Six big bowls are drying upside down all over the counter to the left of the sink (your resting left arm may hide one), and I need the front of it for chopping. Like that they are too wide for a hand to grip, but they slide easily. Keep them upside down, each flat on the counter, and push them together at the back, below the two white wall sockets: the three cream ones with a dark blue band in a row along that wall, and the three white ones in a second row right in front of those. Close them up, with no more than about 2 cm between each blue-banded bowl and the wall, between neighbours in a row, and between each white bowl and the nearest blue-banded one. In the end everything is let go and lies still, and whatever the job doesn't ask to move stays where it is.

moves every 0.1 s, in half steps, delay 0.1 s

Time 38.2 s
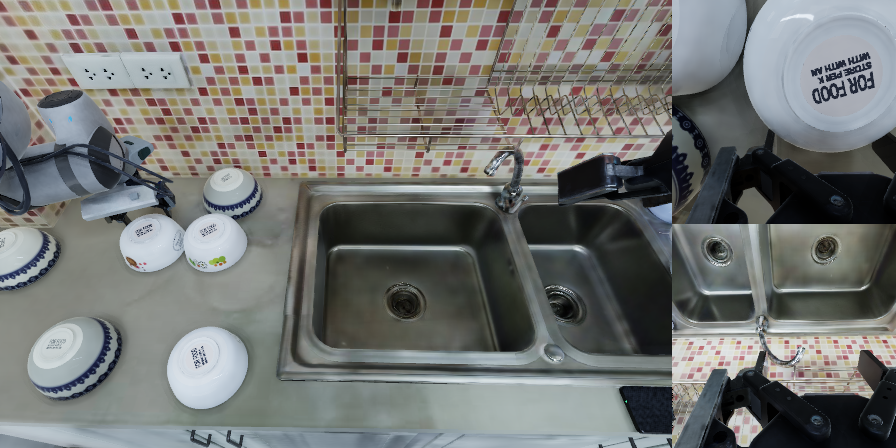C552 R574576319502587549400500504088e555534169 L386667386500600504405501468088e414533292

L496506506
L496506506
L496506506
L496506506
L496506506
L496506506
L496504506
L497504508
L497502508
L498500507
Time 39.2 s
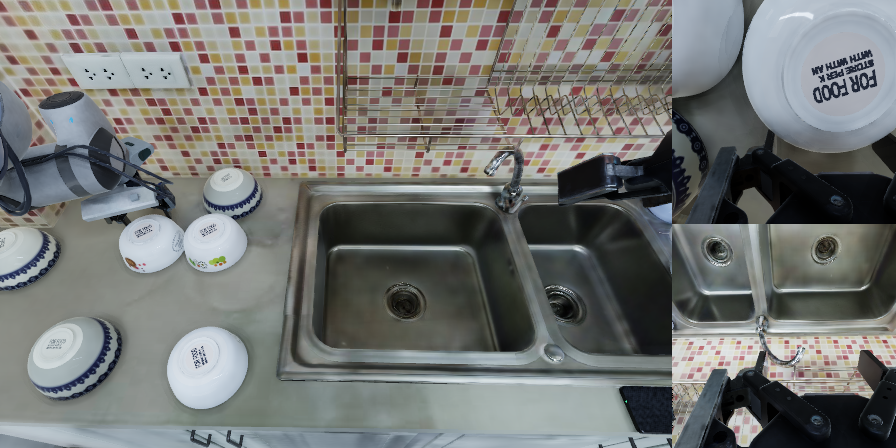C552 R574576319502587549400500504088e555534169 L386667386499600503405500469088e414533292

L498500505
L500498504
hold
hold
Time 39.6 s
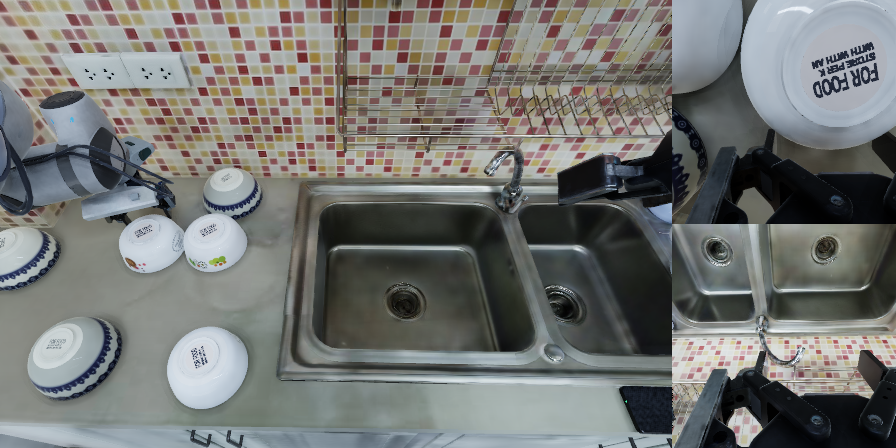C552 R574576319502587549400500504088e555534169 L386668387499600504405500469088e414534293

hold
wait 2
L500470504
L497440510
L496400512
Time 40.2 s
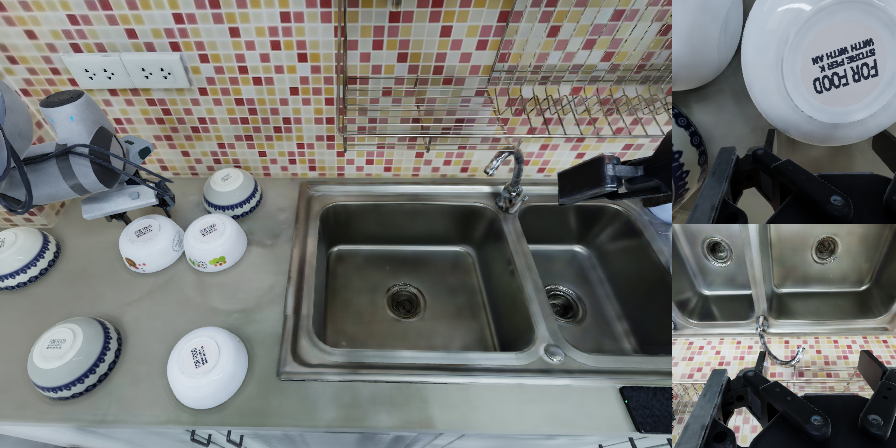C552 R574576319502587549400500504088e555534169 L385667388499600504405500469088e414533292

L497366510
L485362495497506499500
L474374478497512499500
L433410453493532498500
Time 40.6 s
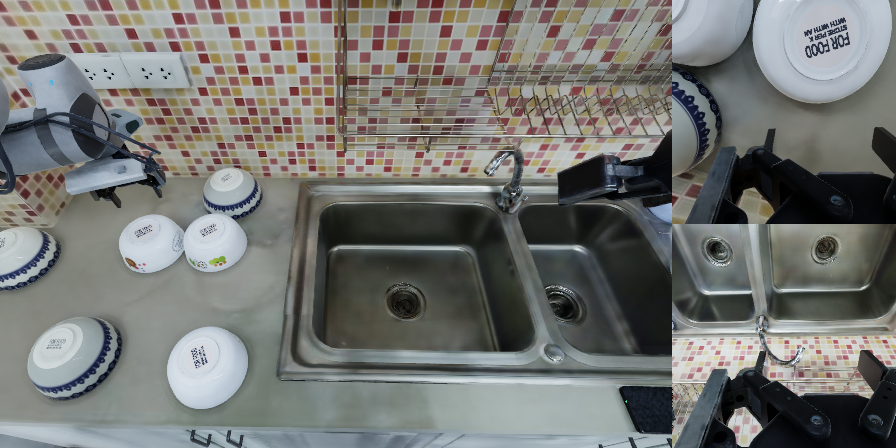C552 R574576319502587549400500504088e555534169 L384651391499600504405500469088e414529289

L397442433490550497500
L361470418488564496500
L342486413485572495500
L340492414485576495500
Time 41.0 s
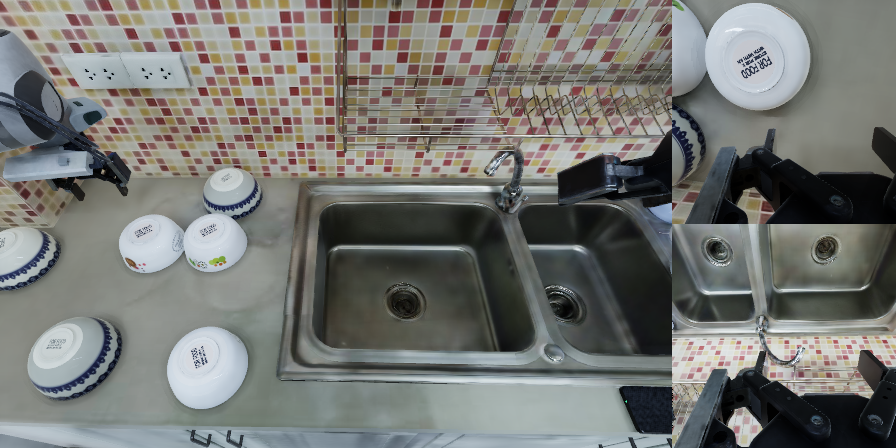C552 R574576319502587549400500504088e555534169 L368642383498600500401498490088e411526284

L344494418486578497500
L354498417487578499500
L364502409487578499500
L364502409487576499500
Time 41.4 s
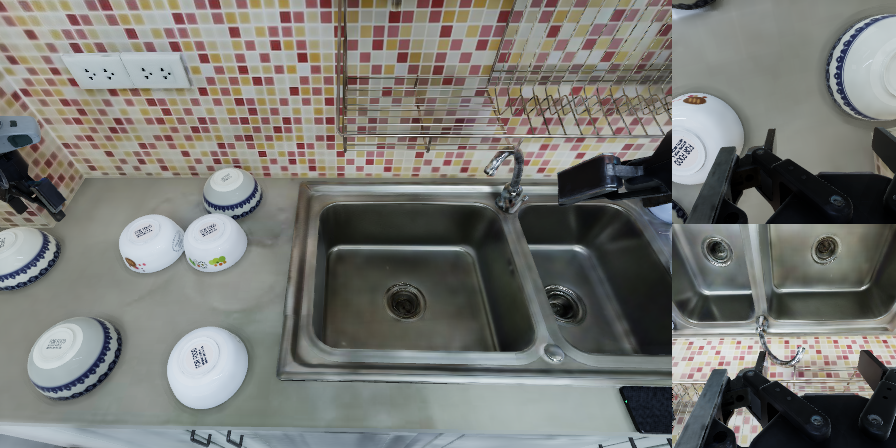C552 R574576319502587549400500504088e555534169 L342641369496600493404498527088e403527280

L359502411487574499500
L349508436487574501500
L342516458488576502500
L359530473490570502500
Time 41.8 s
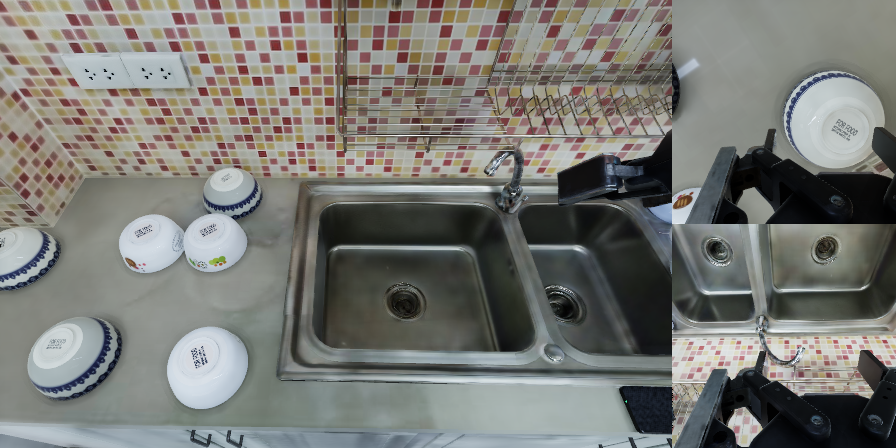C552 R574576319502587549400500504088e555534169 L319641355489599488419498559088e396529278

L376542479492564501500
L411540487496548501500
L438532494500536500500
L467518502502524499500
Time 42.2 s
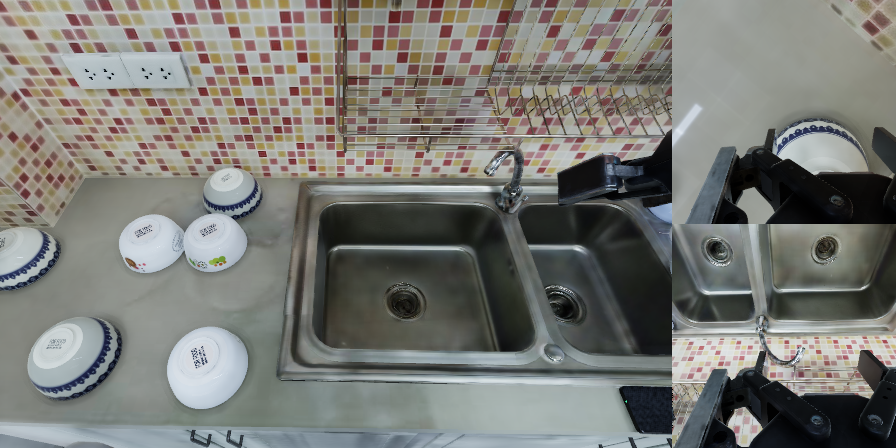C552 R574576319502587549400500504088e555534169 L301646349484598486438501578088e388535279

L484506508502516499500
L494498511502512499500
L497498510503510497500
L499498509503510497500
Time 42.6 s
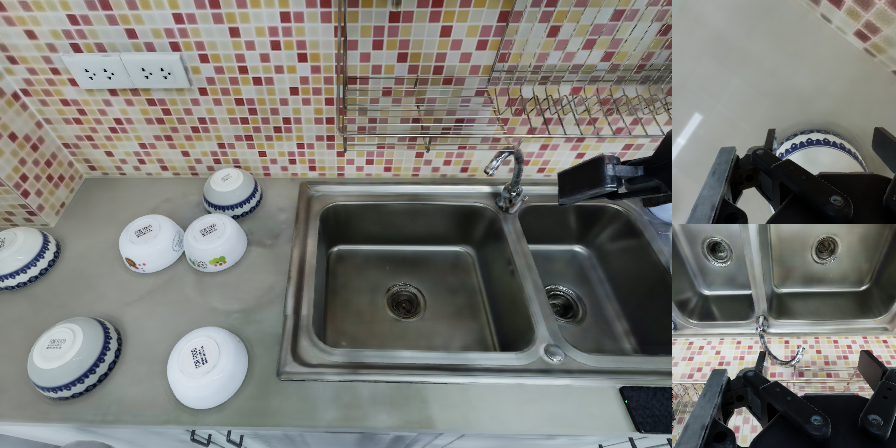C552 R574576319502587549400500504088e555534169 L298648349483598486441501581088e386536279

L501500508503510497500
L501502508503508497500
L500502506503504497500
hold
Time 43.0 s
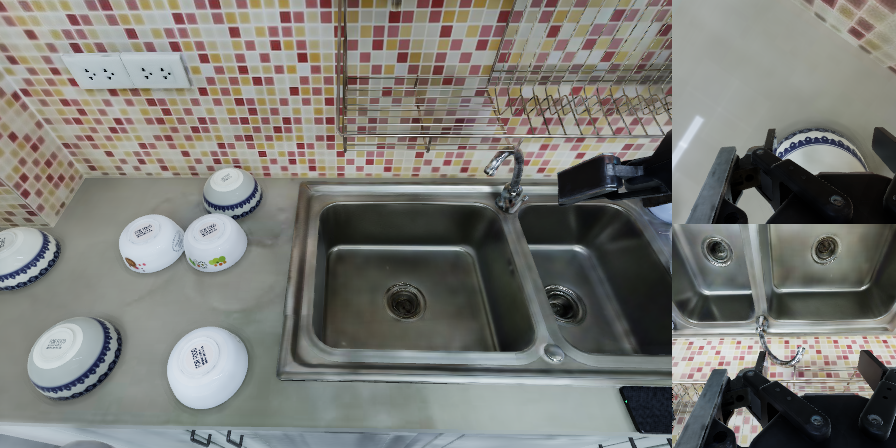C552 R574576319502587549400500504088e555534169 L298647350482598487445501583088e386537279

hold
hold
L503502503
L503502503
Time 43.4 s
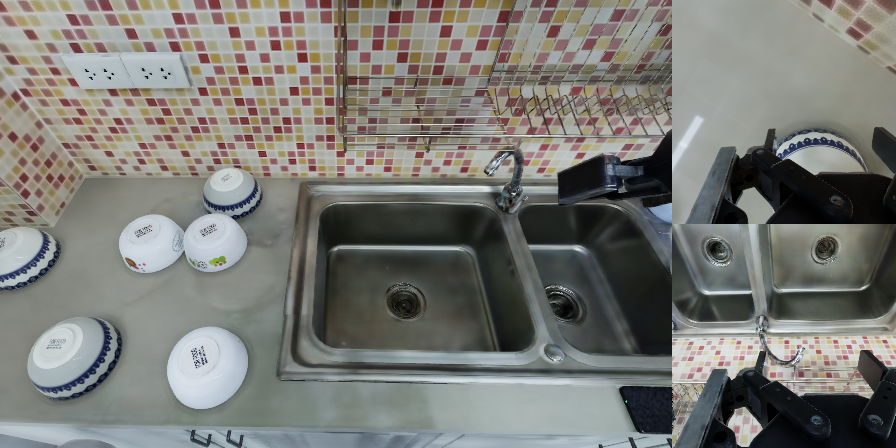C552 R574576319502587549400500504088e555534169 L298648350483598488445501584088e386537279

L505500502
L503500503
hold
L503526501
L502554499
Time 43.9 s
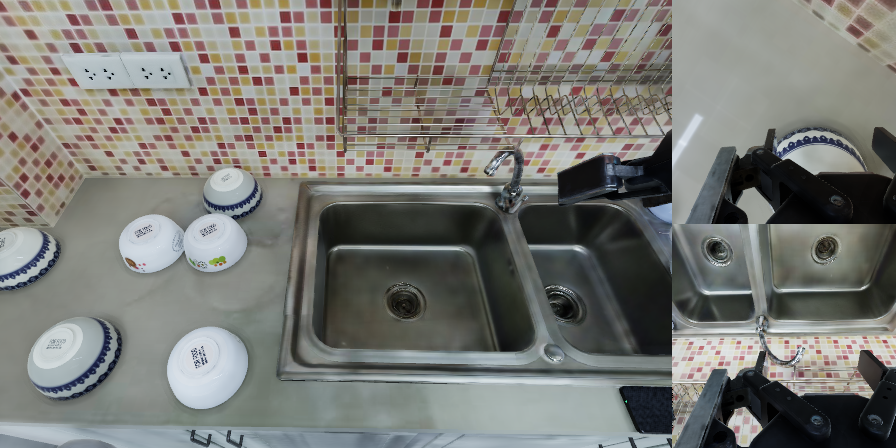C552 R574576319502587549400500504088e555534169 L298648350483598488445500583088e385537279

L502578499
L501592497
L500594496
L500590494
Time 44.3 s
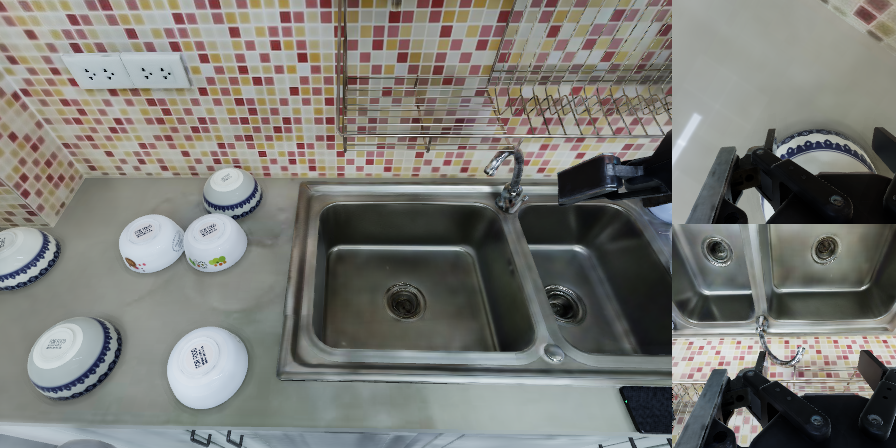C552 R574576319502587549400500504088e555534169 L298658351484598489446501584088e383541281

L507560502500498500500
L516532507
L530506516503496497500
L544494524504496494500
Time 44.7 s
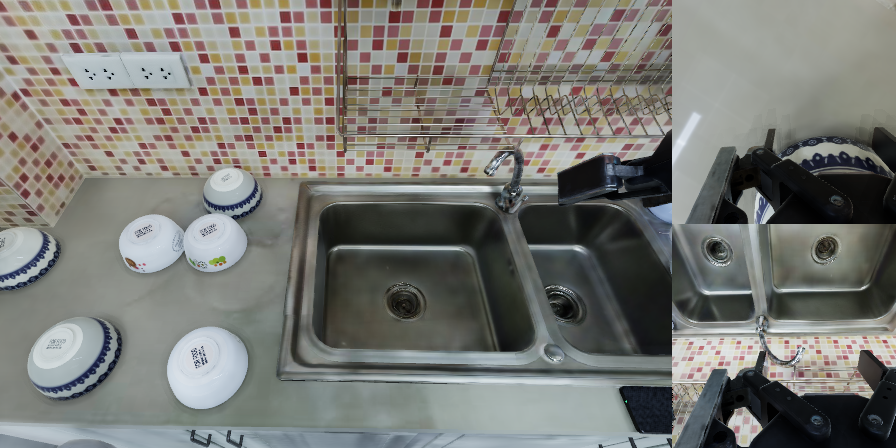C552 R574576319502587549400500504088e555534169 L300669351486598490447501585088e381546283

L563490525501496497500
L578490519499496503500
L593488518493492509500
L604484514489490515500
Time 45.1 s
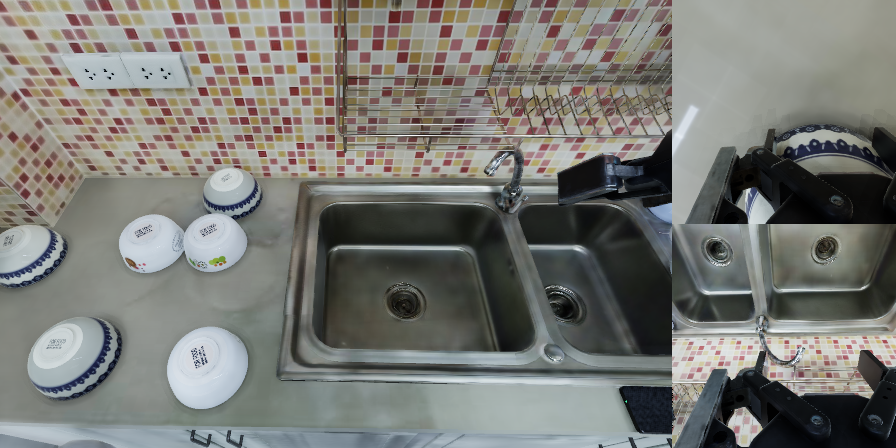C552 R574576319502587549400500504088e555534169 L306670357488599492447500585088e383546284

L609480510484482521500
L606476502481476524500
L601474495481466524500
L597474490479458523500
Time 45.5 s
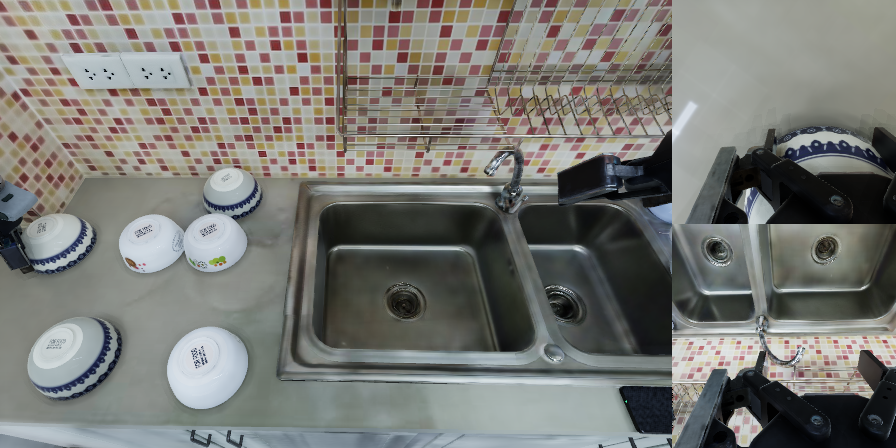C552 R574576319502587549400500504088e555534169 L321670364483598487440500580088e391543289

L590472493478454521500
L584472500478454521500
L570474520483460517500
L557476538488464513500
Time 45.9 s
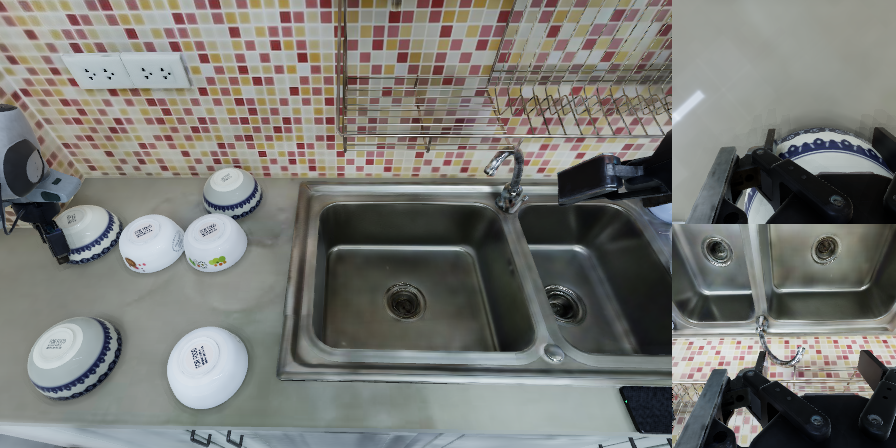C552 R574576319502587549400500504088e555534169 L337669366482595476424502565088e399543294

L539484558495478510500
L527494571498490507500
L521502582504506500500
L519506589507516495500
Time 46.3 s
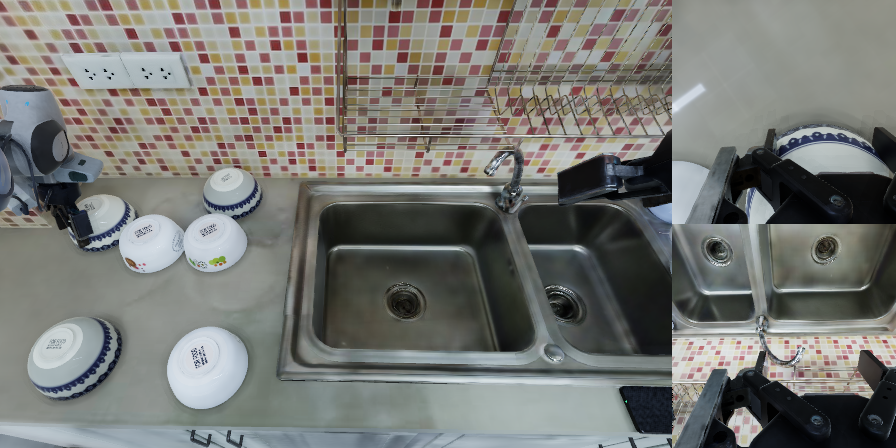C552 R574576319502587549400500504088e555534169 L344666375481595474420501560088e403546298

L524508591508530493500
L529508592509538490500
L539508586510542488500
L546508581512546487500
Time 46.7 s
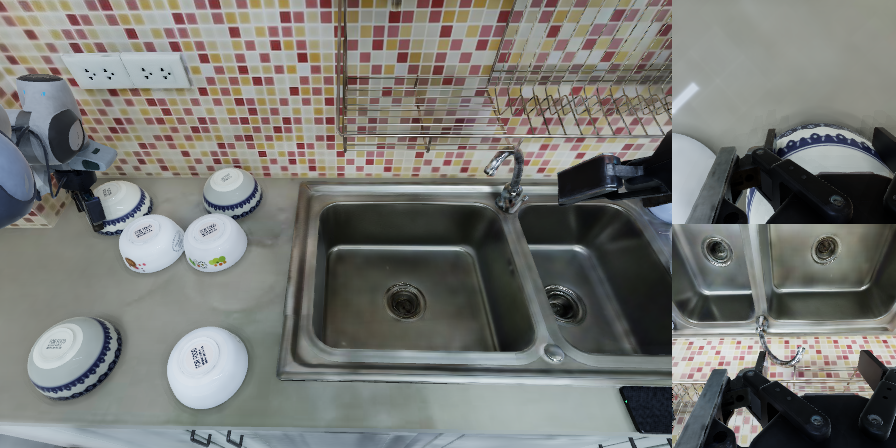C552 R574576319502587549400500504088e555534169 L349667389482596481430501571088e402551301

L555508571511546485500
L562506562511548485500
L570506553511544483500
L570506544509540484500
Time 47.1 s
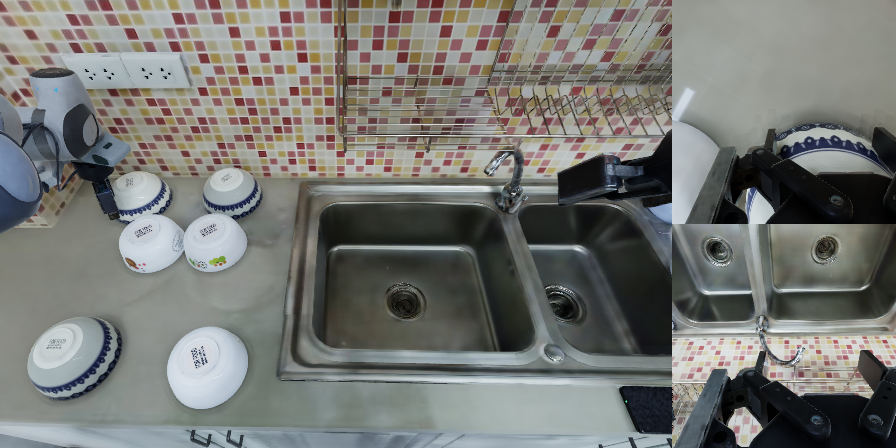C552 R574576319502587549400500504088e555534169 L357668400486599491449500586088e402554302

L558506529506530487500
L551506517504522488500
L547506505503514490500
L543506501503512490500
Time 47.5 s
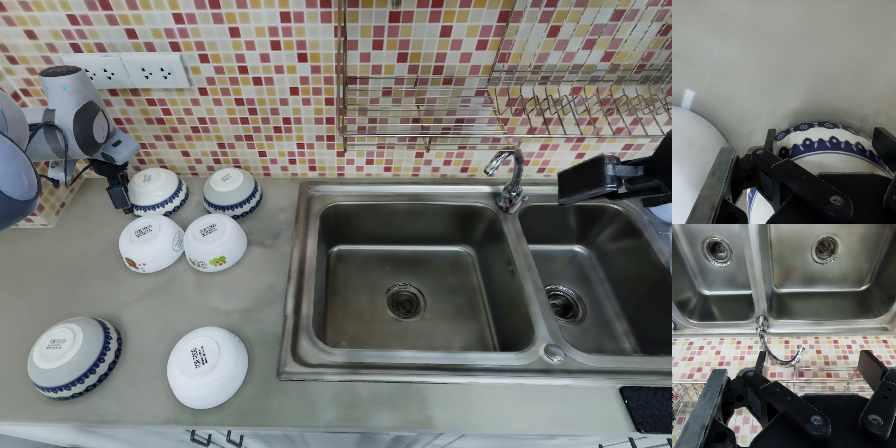C552 R574576319502587549400500504088e555534169 L366668405491600496463500593088e402554302

L541506495503508490500
L538504494503506492500
L536504493502504495500
L538502492502504495500
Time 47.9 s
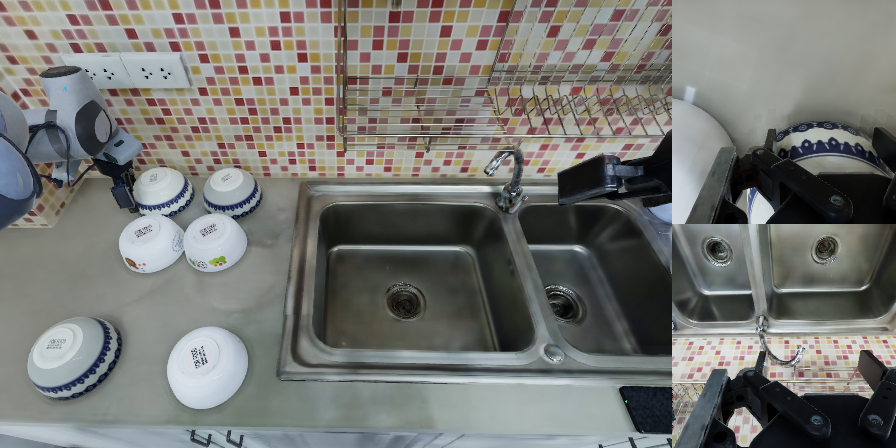C552 R574576319502587549400500504088e555534169 L369669406495600498466500594088e401554302

L539502491502504495500
L546502491502504493500
L546500491502502493500
L537496490
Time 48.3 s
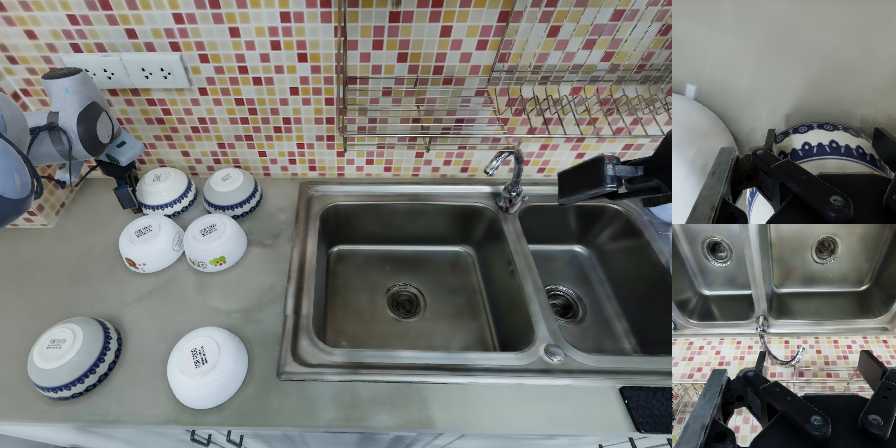C552 R574576319502587549400500504088e555534169 L371669406497600498468501595088e401554302

L531496490
L529494491
L527494492
L526494490
L526494490
L526494490
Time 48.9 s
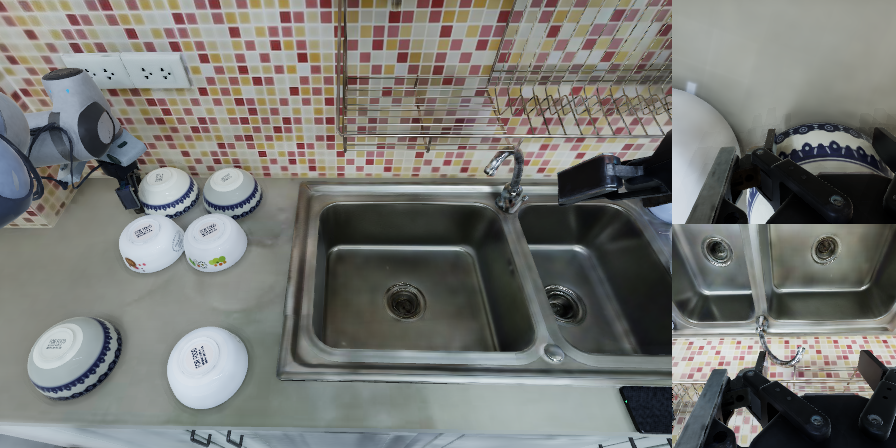C552 R574576319502587549400500504088e555534169 L372670406498600498468501595088e401554302

L522494491
L513494491
L505496490
L496498491
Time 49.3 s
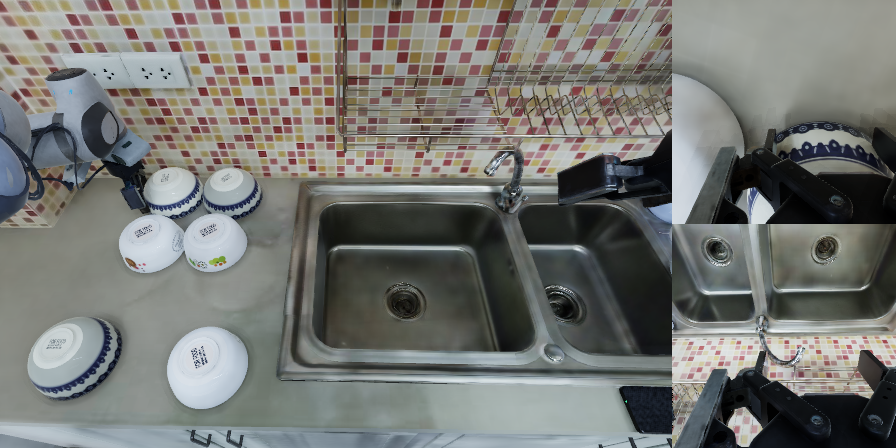C552 R574576319502587549400500504088e555534169 L376669406500600500469500595088e401552301

L492500490
L493500492
L492500495
L492500495
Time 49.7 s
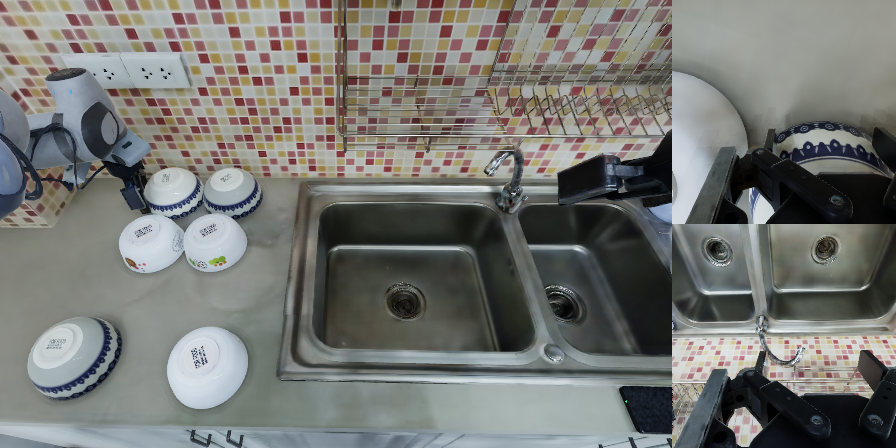C552 R574576319502587549400500504088e555534169 L376669405500600500469500595088e402551301

L492500497
L495500498
hold
hold
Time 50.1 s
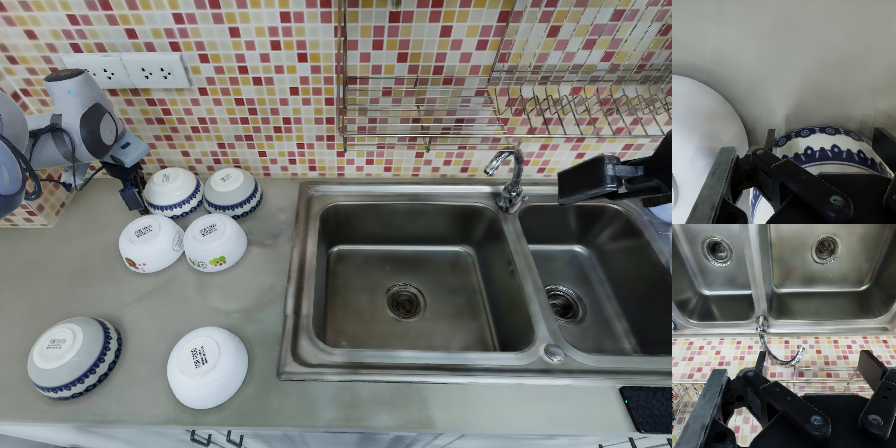C552 R574576319502587549400500504088e555534169 L376669405499600499468500595088e402551301

hold
L495470498
L488438496
L483400496
L481372495
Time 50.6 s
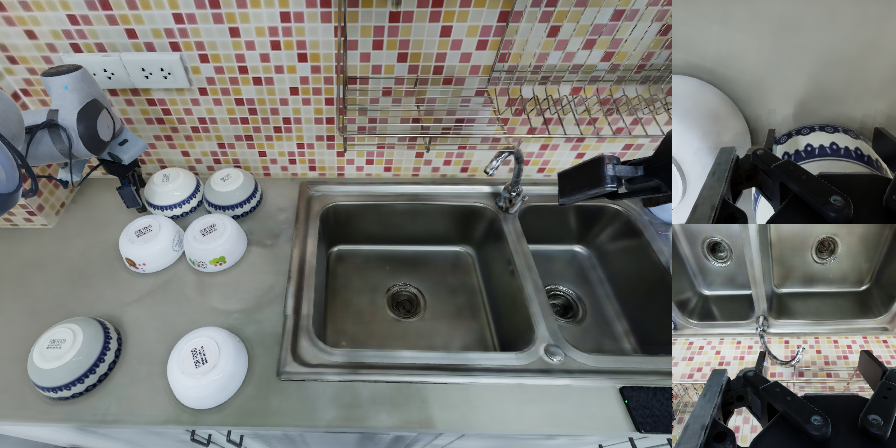C552 R574576319502587549400500504088e555534169 L375665405499600499468501595088e402549300

L488370481502498499500
L499380468501494497500
L506418427500480496500
L512452386500468496500
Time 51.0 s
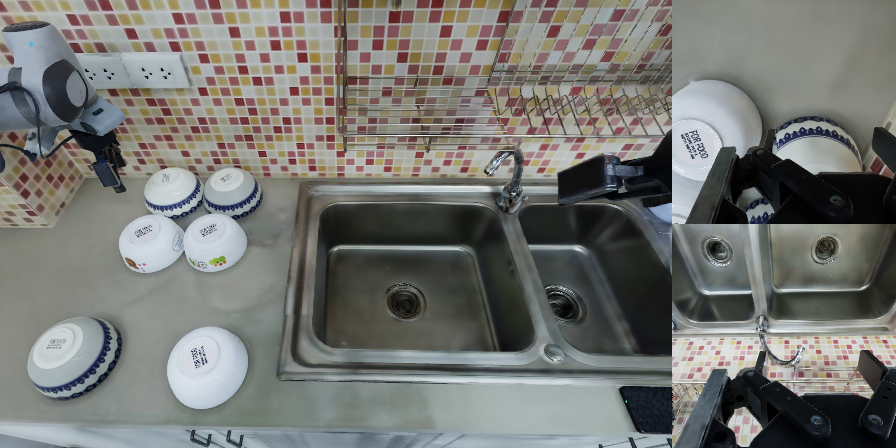C552 R574576319502587549400500504088e555534169 L371646402497600499465500594088e404539294

L514482347500456496500
L514496325503450497500
L514500313506446498500
L514498308506444500500
